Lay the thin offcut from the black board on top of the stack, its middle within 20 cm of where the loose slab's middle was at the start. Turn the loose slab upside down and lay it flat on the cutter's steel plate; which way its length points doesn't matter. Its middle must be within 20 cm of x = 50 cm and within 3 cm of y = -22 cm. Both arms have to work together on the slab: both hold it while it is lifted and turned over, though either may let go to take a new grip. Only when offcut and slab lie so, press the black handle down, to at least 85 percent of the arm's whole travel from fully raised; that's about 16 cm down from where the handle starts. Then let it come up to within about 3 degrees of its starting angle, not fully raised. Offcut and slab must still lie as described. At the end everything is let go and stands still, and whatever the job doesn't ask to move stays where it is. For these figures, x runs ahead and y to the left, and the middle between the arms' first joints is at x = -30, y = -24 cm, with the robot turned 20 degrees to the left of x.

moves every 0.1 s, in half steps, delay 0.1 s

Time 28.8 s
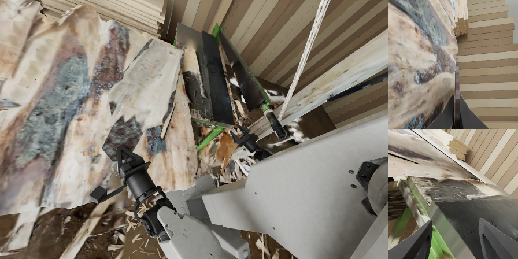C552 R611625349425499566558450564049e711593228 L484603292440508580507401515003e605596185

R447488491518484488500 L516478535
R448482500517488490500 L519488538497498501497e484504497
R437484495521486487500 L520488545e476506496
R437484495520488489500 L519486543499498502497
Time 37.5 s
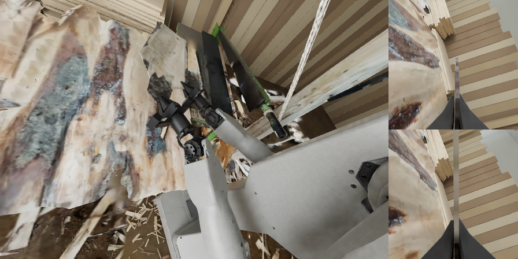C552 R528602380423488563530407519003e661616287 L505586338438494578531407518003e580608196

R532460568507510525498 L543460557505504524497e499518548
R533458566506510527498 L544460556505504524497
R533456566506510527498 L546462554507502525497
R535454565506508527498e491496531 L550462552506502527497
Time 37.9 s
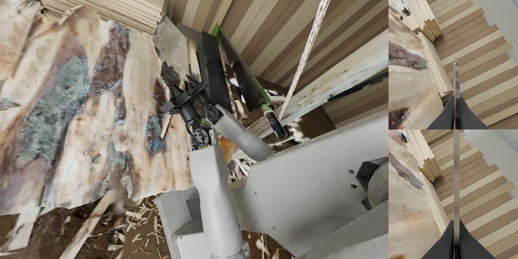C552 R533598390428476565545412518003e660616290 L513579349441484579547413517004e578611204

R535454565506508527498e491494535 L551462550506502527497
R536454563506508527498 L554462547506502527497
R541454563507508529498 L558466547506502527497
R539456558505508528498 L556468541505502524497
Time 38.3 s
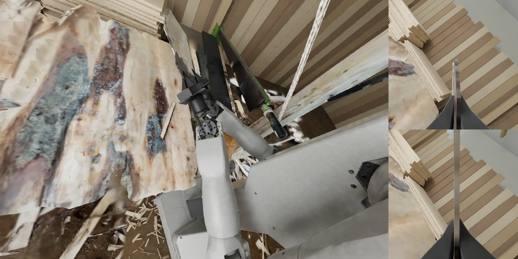C552 R539595400434465567559421517003e659615294 L523573358446472580562423515004e577613212

R537458555504508528498 L557466539505500524497
R538458553503506529498e490492533 L561466537506498527497
R536460552504506528498e493492536 L559470534506500527497
R537460551504506526498 L559474534505500524497
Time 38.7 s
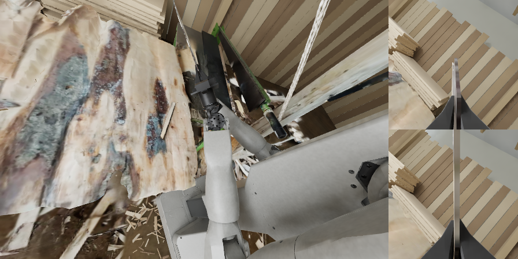C552 R547592409444454569574435517003e657614298 L535567367453461579576437515004e577615220

R540460549504504528498 L566474534504500526497
R541464548504504528498 L563476531502500525497
R540464545502504527498 L564478529502500525496
R540464545501504529498 L566476528502498525497
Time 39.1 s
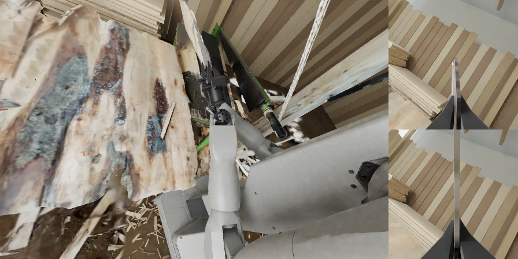C552 R552591415451446568583447518003e656614301 L545563373459455579585449515004e578616225

R538464542499506528498e492492529 L565478526502498525497
R541466541499506528498e495492528 L567480526501500524496e489504526
R544466540497504527498 L572482526500500526497e482504527
R543466538498504525498 L570484525500502526497
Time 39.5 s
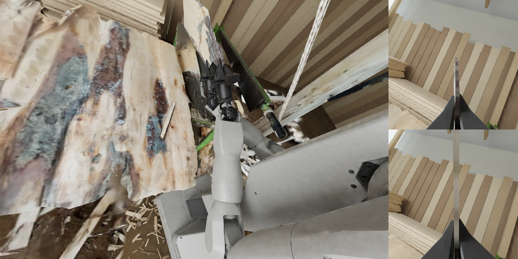C552 R559589420461440570591463519003e655613303 L556560378464450579591464518004e579616231

R543470538497504527498 L570484525500502526497
R527474529499504517498e490494513 L545490512500502515497e476502516
R529470530498504519498 L550490515499500517497
R532468531498504521498 L554488516500502520497
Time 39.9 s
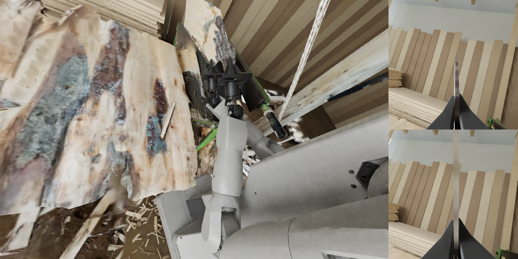C552 R565588424469438572595476520003e654613304 L566558383471447580596478519004e576616235

R543468536497502527498 L569486523500502526497
R546466539495504528498 L572488524497500527497
R542466535495504526498 L565488521498500525497
R540466534495504526498 L565488521496500524497e485500531
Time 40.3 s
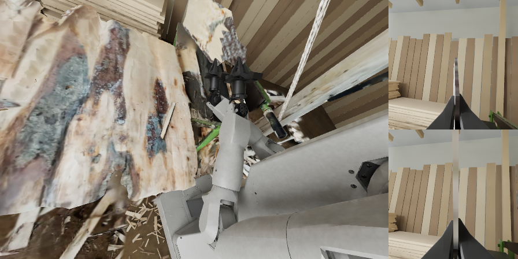C552 R571587427479437575598493521003e652612304 L578556388481445582598495520004e574617240

R543466536496502529498e499494523 L571488522497500527497e480500533
R540466534496502524498e504494526 L564490518498500525497
R540464534496502524498 L562490518499502523497
R546466535495502528498 L571490522495502526497
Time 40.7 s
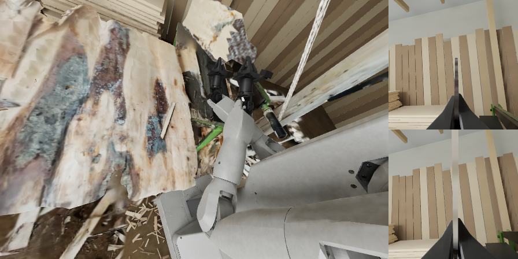C552 R578585431490438578597511521003e652612305 L590554393489446584597512520003e572616246

R539470532494502524498 L562492518496502524497
R541468531494502524498 L562492518494502524497e484496532
R543468531494502530498 L568494518495500528497
R538470527494502524498 L557494513497500523497
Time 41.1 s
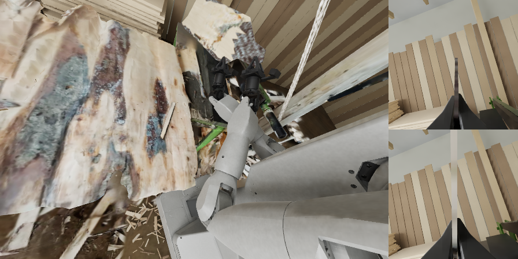C552 R584584434500441581594528520003e652612305 L601553398499450587593530519003e571616252

R540474528494504524498e505496519 L557496515495502522497
R542474529490502528498e506496518 L564496518493500527497
R537474526492504523498 L551496513495500522497e481494533
R539470525494504524498 L552494511495502522497e476492536
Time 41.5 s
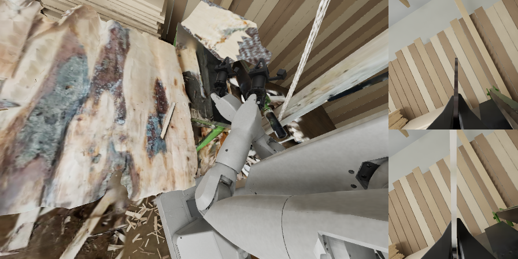C552 R590583437511448585587546516003e651612305 L612554402507457590587547515003e569615258

R541476526490504528498 L559498514492502529497
R546482526485504535497 L566502519488504534497
R546482524486506533497 L564500518489504532497
R541488522485506531497 L558504516489504530497
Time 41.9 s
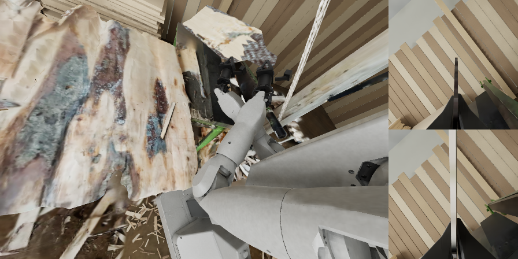C552 R598583440523460589577563509004e650612305 L624556406517468593576565508003e565613266

R533490519486506529497 L548504514491504527497
R522488514491502520497 L531500509494502519497
R517486511493502517497 L524498506496502516497
R515488511494502515497 L523498503496502516497e476486531
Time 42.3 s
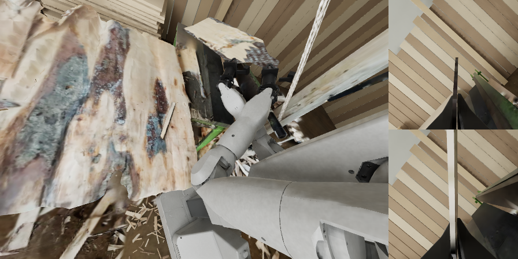C552 R603585442532474591565576499004e647611303 L632559409524481595564577499004e562610274

R515490511494504515497 L523500503496504514497e474486530
R511490509495502511497 L522502500495504511497
R509490508496502509497 L514498504497502507497
R510492507494502508497 L512500503496502509497
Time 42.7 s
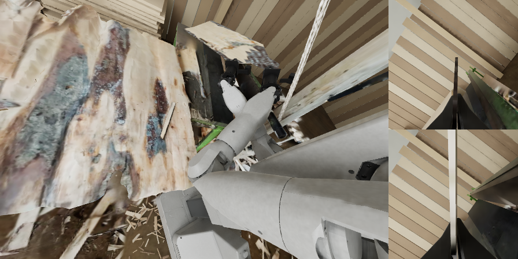C552 R605585443535481592558581494004e644611303 L635561410528488595557582494004e559608278

R510496507493502510497 L514504502496504509497
R509496508493502510498 L516502503496504509497
R506496507498502506498 L508500501498502506497
R502494505 L504498500
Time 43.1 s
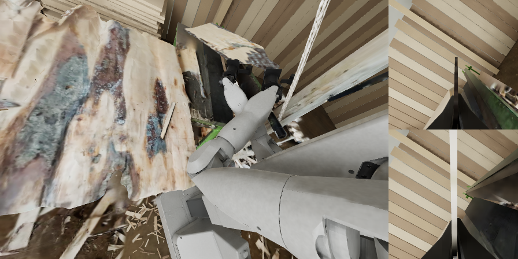C552 R607586444538487592552585490003e643611303 L638563410530493595552585489003e558607280

R503494503
R503492503
R503492503
R503492503
R503492503
R503492503 L503498499
R503492503
R503494503500500500538
R503494503500500500538
R503494503500502500530
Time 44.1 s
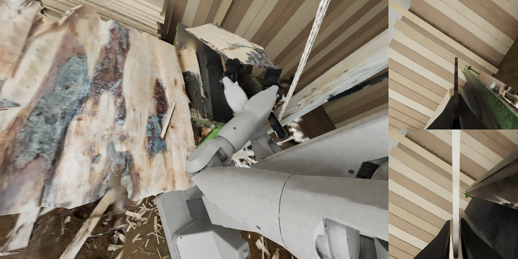C552 R607585444538488592552585490021e642611303 L638563410530494595551585489003e557607281

R500496500500500500509 L499496502
L497496501
L497496503
L499496502
